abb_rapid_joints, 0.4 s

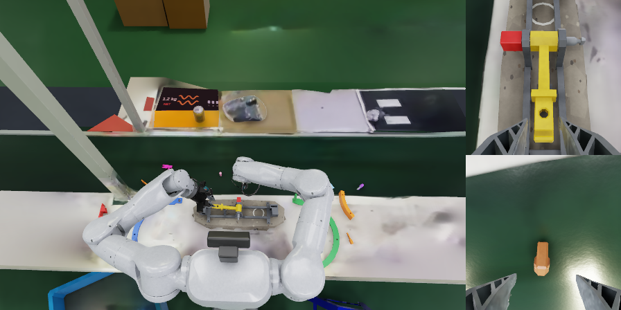R joints 1 -70 -27 -83 -25 -3 59, 516 -60 115, 41 -8 -91, 19 98 0, 45. L joints 41 -30 -25 -107 -22 32 -58, 351 102 139, 0 -54 -84, -100 0 0, 25. Camera -124 -32 1317, 53 4 -85, 3 -100 -2
T_ROB_R: MoveAbsJ [0.7,-70.4,-27.1,-82.8,-24.9,-3.2,59.1], vmax, fine, tool0;
T_ROB_R: g_MoveTo 44.9;
T_ROB_L: MoveAbsJ [41.1,-29.8,-24.8,-107.3,-22.4,31.6,-57.9], vmax, fine, tool0;
T_ROB_L: g_MoveTo 25.2;

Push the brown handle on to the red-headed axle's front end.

T_ROB_R: MoveAbsJ [-0.4,-71.5,-27.6,-78.6,-26.0,-3.7,57.4], vmax, fine, tool0;
T_ROB_R: g_MoveTo 45.8;
